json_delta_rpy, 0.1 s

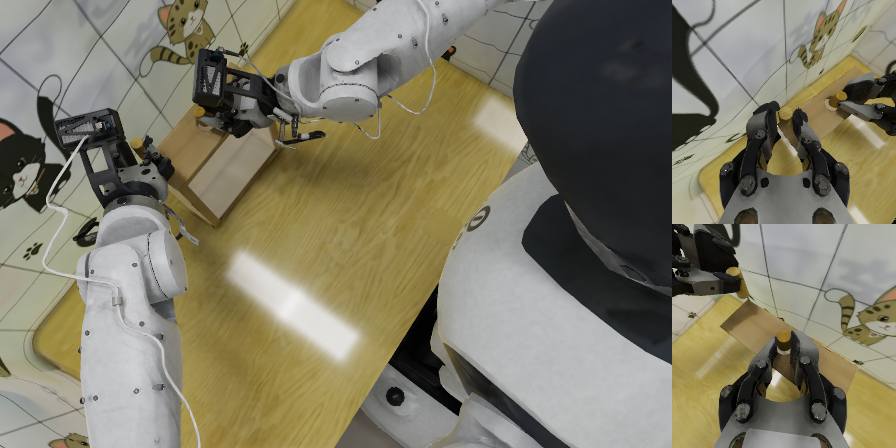R 545 30 297, 73 52 -44, 58 -82 -1, 17. L 574 137 330, 68 -52 -52, -61 -79 0, 17. Camera 181 196 1023, 13 -19 -97, -81 -58 0

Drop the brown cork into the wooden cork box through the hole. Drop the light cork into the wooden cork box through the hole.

{"right": {"grip": 0.00}, "left": {"grip": 0.00}}
